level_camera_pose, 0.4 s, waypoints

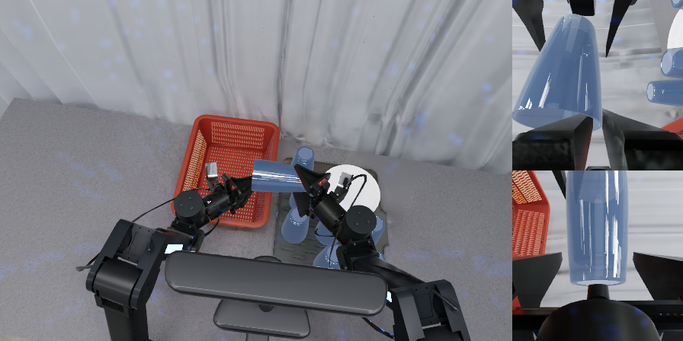R 110 756 412, -62 0 79, 1 -100 1, 82. L 20 790 425, 82 -3 57, 4 100 -1, 9. Camera 1048, 2 87 50, 100 -2 0
R528689353438500579501400501082 L505697356582497557504600499009

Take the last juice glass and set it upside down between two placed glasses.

R527689353438500578501400501083 L505697356582497557504600499000
